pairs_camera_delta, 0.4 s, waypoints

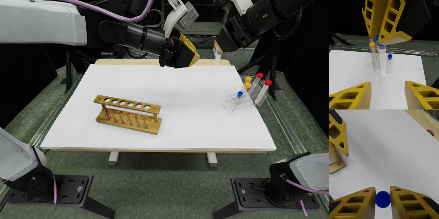R 148 -171 393, -44 15 89, 68 -60 43, 15. L 75 -147 396, 93 14 34, 12 75 -65, 35. Camera 466, -1 -66 -75

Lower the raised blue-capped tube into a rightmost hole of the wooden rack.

R: position x=-17 y=+2 z=-16 rotation rx=-3.3 ry=-6.8 rz=-7.1 grip=-4 | L: position x=+6 y=-4 z=+4 rotation rx=-0.7 ry=-1.6 rz=-0.3 grip=-1
